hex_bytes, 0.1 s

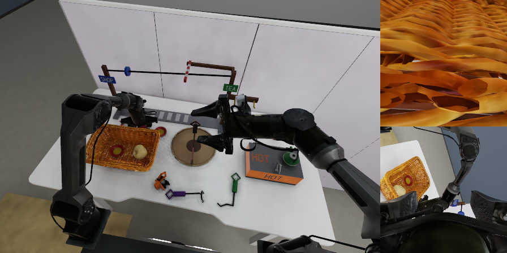R 35 386 306, -93 31 22, -22 -91 35, 76. L -214 745 576, -2 98 17, -100 -1 -8, 59. Camera 758, 2 78 62, 100 -3 0

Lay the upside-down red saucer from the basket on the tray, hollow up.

8008008008008008003B08037D676E81C7BC810D2A
